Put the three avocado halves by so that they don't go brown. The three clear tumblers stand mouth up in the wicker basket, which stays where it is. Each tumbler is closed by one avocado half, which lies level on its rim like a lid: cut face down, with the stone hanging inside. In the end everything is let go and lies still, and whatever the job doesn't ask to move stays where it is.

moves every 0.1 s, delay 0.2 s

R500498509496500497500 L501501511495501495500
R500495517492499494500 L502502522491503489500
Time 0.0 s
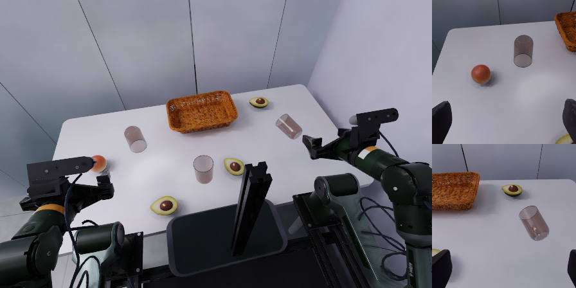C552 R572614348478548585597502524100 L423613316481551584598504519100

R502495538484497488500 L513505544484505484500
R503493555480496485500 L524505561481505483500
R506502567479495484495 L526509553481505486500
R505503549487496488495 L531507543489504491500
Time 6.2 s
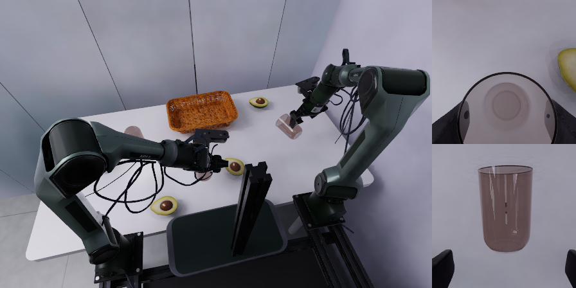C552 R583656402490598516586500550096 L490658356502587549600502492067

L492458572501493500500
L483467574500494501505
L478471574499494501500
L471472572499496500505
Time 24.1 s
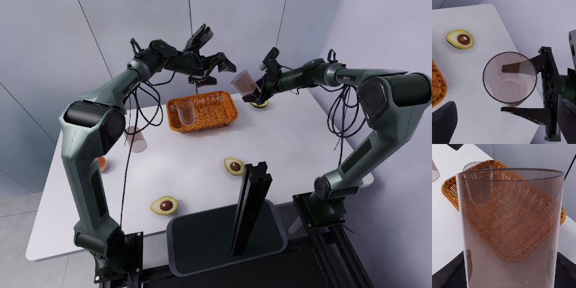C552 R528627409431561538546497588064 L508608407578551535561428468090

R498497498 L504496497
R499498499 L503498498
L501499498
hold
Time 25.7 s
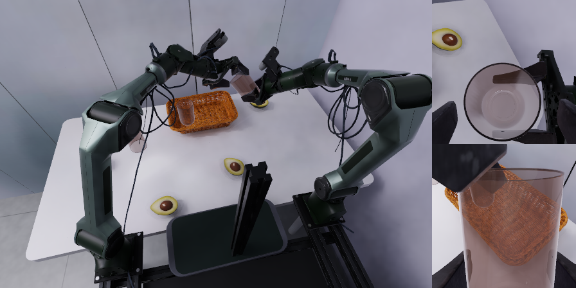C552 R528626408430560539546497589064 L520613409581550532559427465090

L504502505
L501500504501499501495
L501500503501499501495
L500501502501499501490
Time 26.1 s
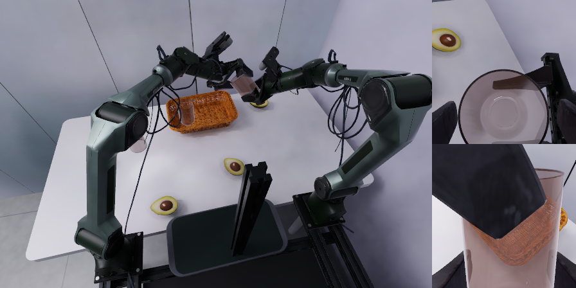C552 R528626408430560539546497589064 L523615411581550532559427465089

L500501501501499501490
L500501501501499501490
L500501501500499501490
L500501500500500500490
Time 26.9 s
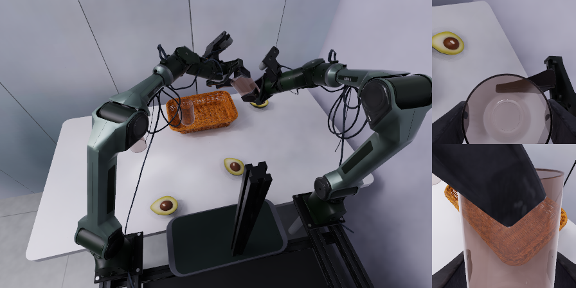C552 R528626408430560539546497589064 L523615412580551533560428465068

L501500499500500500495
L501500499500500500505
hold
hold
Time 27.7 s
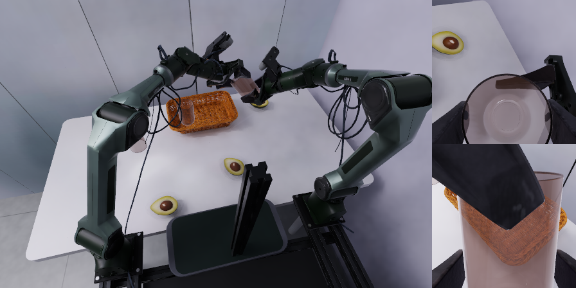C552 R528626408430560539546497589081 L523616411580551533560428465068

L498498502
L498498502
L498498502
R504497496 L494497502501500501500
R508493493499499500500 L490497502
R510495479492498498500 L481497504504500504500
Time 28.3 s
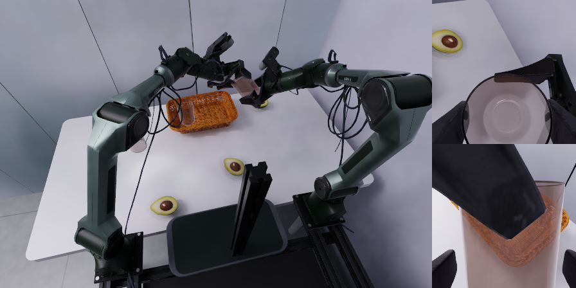C552 R527626408429560538546498589091 L524616411580551533560428465068

R510498466485496495500 L474497504506500507500
R496517453475496490500 L461501510510500514500
R484532447469496485500 L453506514513501519500
R477545443467498479500 L449511519515502523500
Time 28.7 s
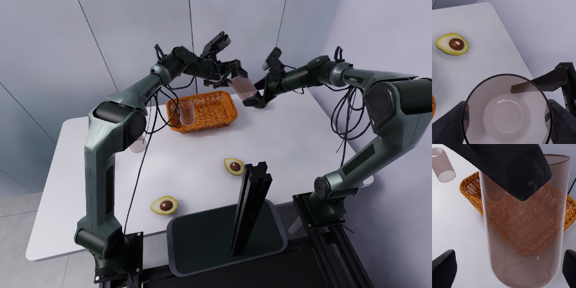C552 R529625401429564530543506590091 L519615412578552535563432463068

R477551441467499475500 L447514522515502525500
R483553444472503469500 L448515522514503527500
R487552446477505465500 L448513523514503527500
R492547453487508463500 L451513522513504526500
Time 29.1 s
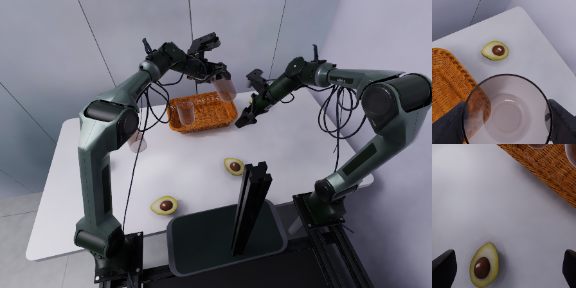C552 R521637382445583501545529585091 L504619419565563543576454453068

R496543459495510462500 L454516520510504525500
R498534469503510467500 L461515517508503522500
R498528477509510472500 L466513514506503520500
R498519487511507480500 L473510511504502515500
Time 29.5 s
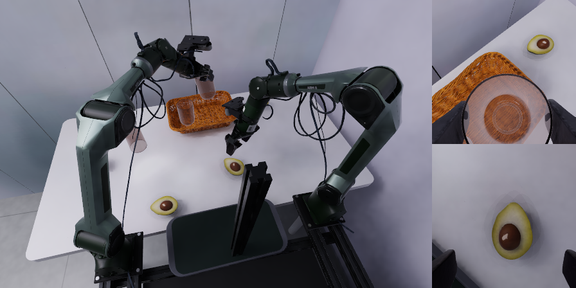C552 R518652365480597488561522576091 L489622425549571551582482446068

R497513493510505486500 L478507508503502512500
R498507499507503492500 L485506505502501508500
R499504502504501496500 L490504503501501505500
R500502503503500498500 L494503503500500503500
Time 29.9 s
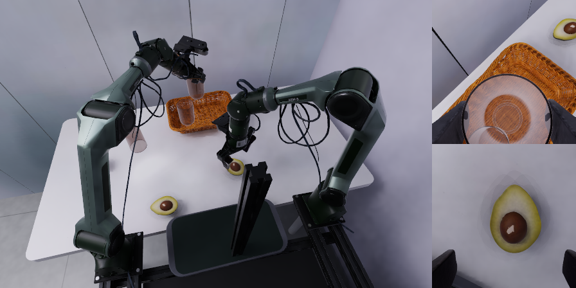C552 R517658359501600496569502572091 L481624428539575553582497443068

R500501503 L495503502
R500501502 L495503502
R500501502 L495503502
R500501502 L496503501
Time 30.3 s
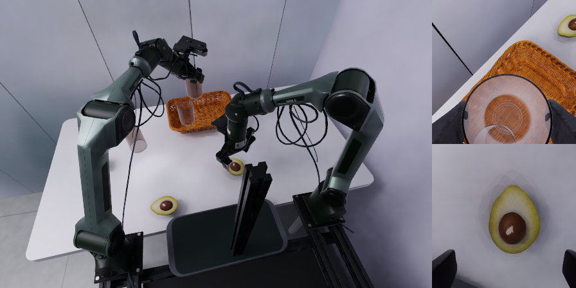C552 R517658359503600498570499571091 L481625429538575554582500442068

L498502501
hold
hold
hold
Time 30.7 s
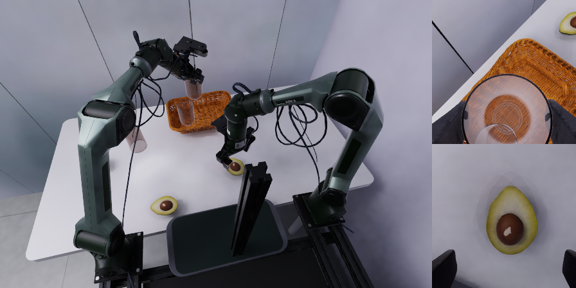C552 R517659360504600499569497572091 L480625429537576553582501442068

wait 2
L506500508
L512502516
L514517519
L514533516
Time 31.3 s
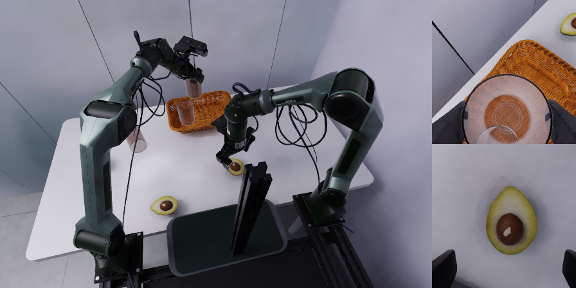C552 R517659360504600499569497572091 L480625431537576554582501442068

R500505500500497500500 L513547508
R500510501500495499500 L511552505
R501522502500489498500 L508550503
R503533503501485498500 L507548502
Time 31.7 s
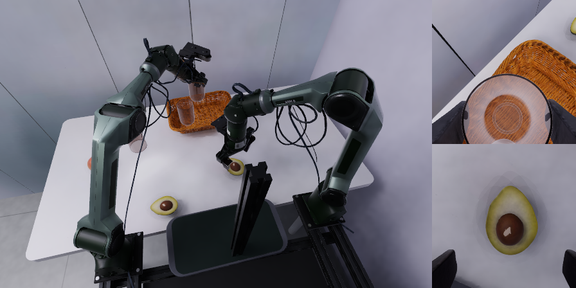C552 R517659360505600499569497572091 L482636436536577553583501444068

R504538502501486499500 L507537501
R505538502500489499500 L506528501
R503530501500493500500 L505517501
R503524501500496500500 L504511501
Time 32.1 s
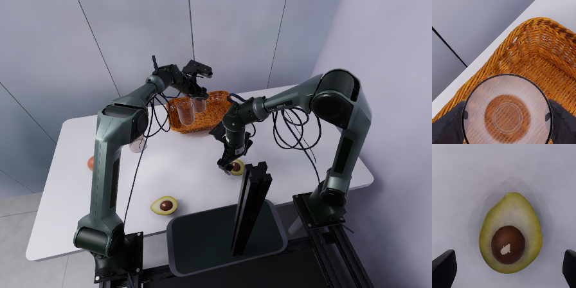C552 R517669360507600500559496580091 L483651436536577552582501443068

R503514501 L504506500
R503507501 L504503500
R503503501500499500495 L503502500500500499517
R503503501500499500495 L503501499500500499517
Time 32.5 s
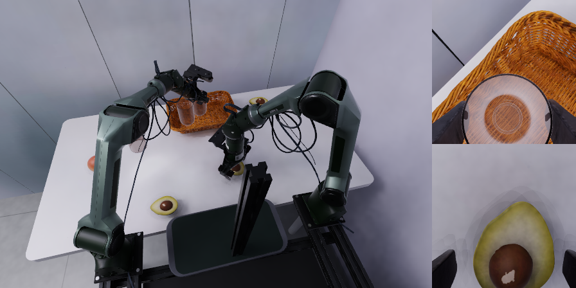C552 R518675360507600500556496583091 L483655436536577553582501442068

R503502501500499500490 L503501499500500499512
R503502500500499500490 L503501499
R502501501500500500490 L503501499
R502501501500500500490 L503502499
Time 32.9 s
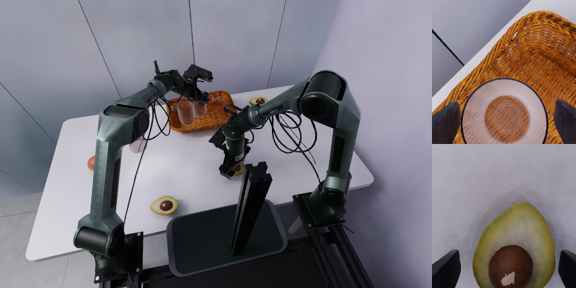C552 R518676360507600501555496583082 L484655436536577553582501442084

R501500501500500500490 L502502499
R500500500500500500490 L502502499
R500500500500500500490 L502502498
R500500500500500500490 L502502499
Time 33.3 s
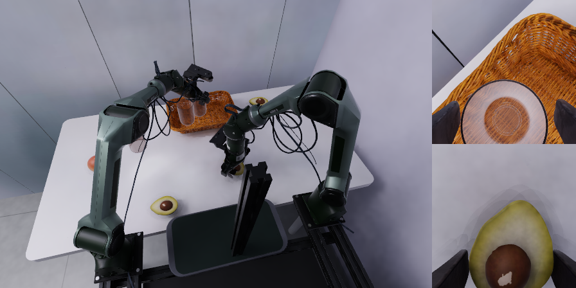C552 R518676360507600501555496584068 L484655436537576553582501443084

R500500500500500500490
R500500500500500500495
R500500500500500500495
R500500500500500500495
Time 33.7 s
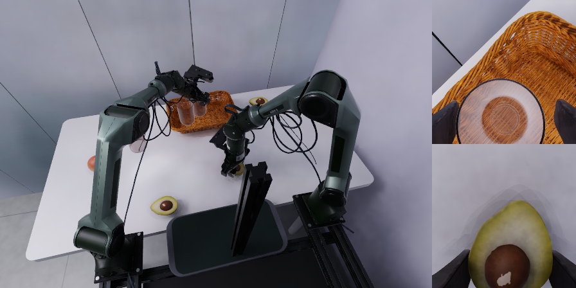C552 R518676360507600501555496584064 L484655436537577553582501443084

R500500500500500500505
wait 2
R500495500 L498494498
R499490500 L496489495
R498476504502501503500 L492478490
R496462507503501506500 L489467485
R492451521510503517500 L483449478499497495500
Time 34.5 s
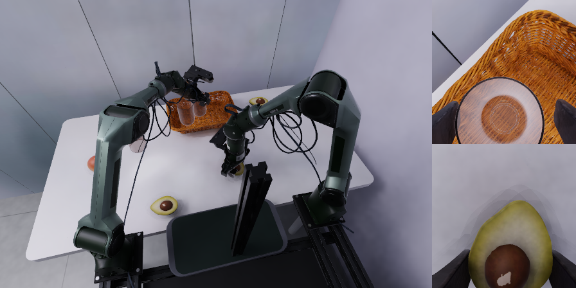C552 R518676360507600501555496584064 L484655435537577553582501442084

R489448532516505525500 L478437473497495492500
R488448540521506532500 L477432467493491483500
R487450544524506535500 L477431464490488476500
R489446544527506536500 L487436458486487469507
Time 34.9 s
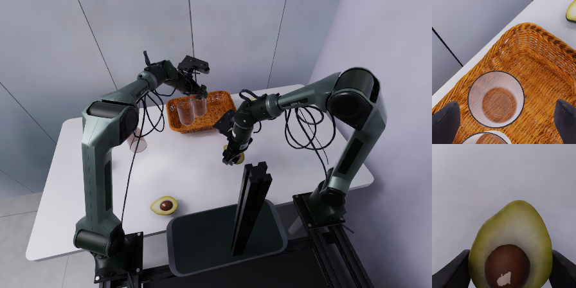C552 R517662367490599512559496581064 L481639429540575553583496444084

R491441543529505536500 L497439454484487464507
R495433538530504536500 L510444451482490462510
R497427534531504536500 L519446448481493461506
R500421527531503536500 L528450446480496460506
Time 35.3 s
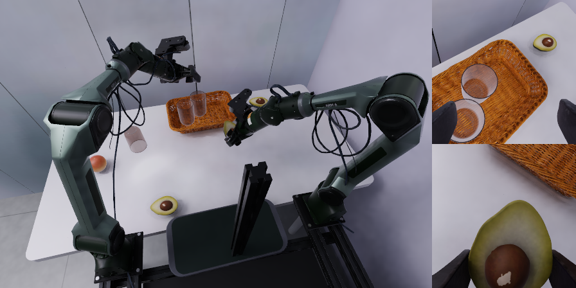C552 R515647381457581540565496576064 L477618417555566551583462459092

R501416521532501535500 L533452444480498460500
R499411510532497536500 L537456443479501461500
R497408501531494536500 L539458443478503462500
R491414492527490533500 L539464446479505466500
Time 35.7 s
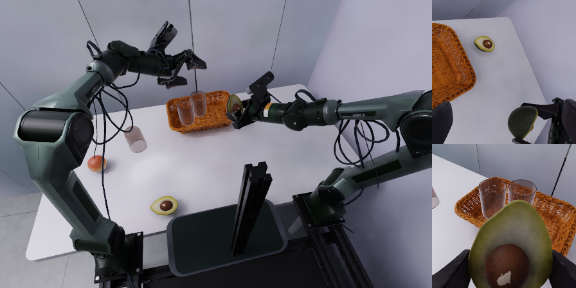C552 R515625389436544563568496573064 L486602401577548543560424477099

R487421485524487530500 L536469449480506470500
R487439484517487524500 L527477460484505477500
R490454484512488518500 L519482469487504483500
R494473490507492511500 L510488481492503490500
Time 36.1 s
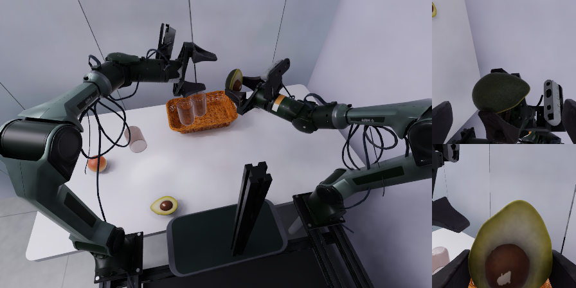C552 R512601388422501562562496578064 L497591385591526533529404495099

R496485496503496506500 L505492488496502494500
R498491500502498503500 L502495491499502497500
R499493501 L501497492
R499492501 L501497492
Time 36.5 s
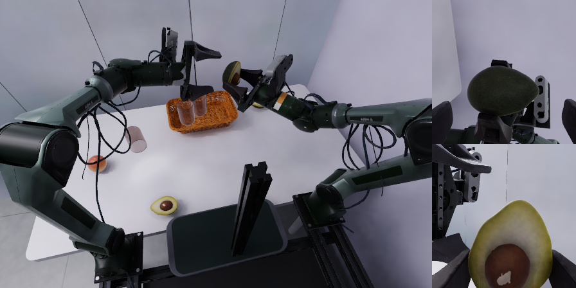C552 R510593385417488555555496583064 L501588381593519530519402503099

R499492501501500503500 L501497493
R499493501 L501497494
R500495501 L500498496
R500497501 L500499498
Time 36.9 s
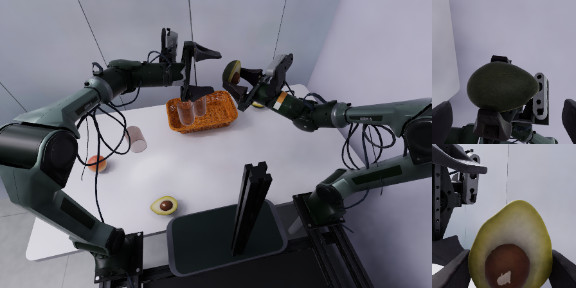C552 R510593385417487554555496583064 L501588380594518529518402504099

R500498501
hold
hold
hold
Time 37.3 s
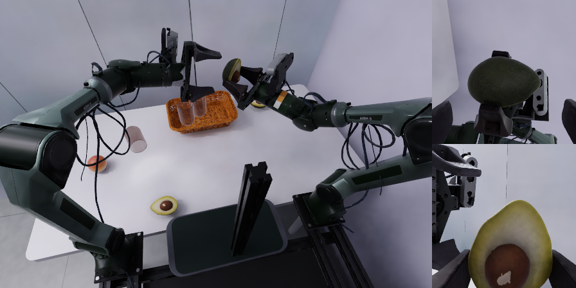C552 R510592385417486555556496583064 L501587379594518528517402503099

hold
L505502503499500500500
L511503505
L521505509498499500500
L528507515498498500500
L529508517498497501500
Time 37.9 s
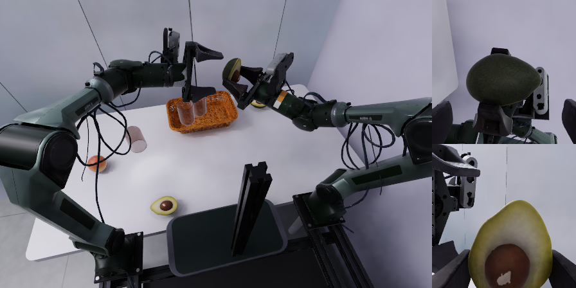C552 R510591385417486555556496583064 L503587378595517527517402503099

L528508517498498501500
L522506514498498500500
L518505512
L511504510
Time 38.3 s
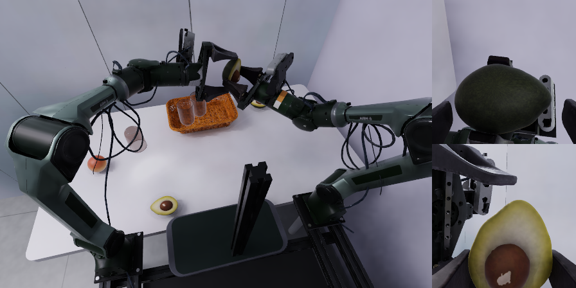C552 R510591385417486555556496583064 L512589381594518527518402504099

L506503508
L502502507
L501502507
L501502506499498500495
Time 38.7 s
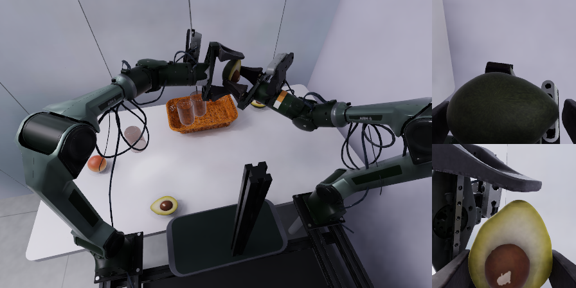C552 R510591385417486555556496583064 L516590382594518527518402504099

L501502506499498500495
L501502505499498500490
L501501503500499500490
L500500502500500500490
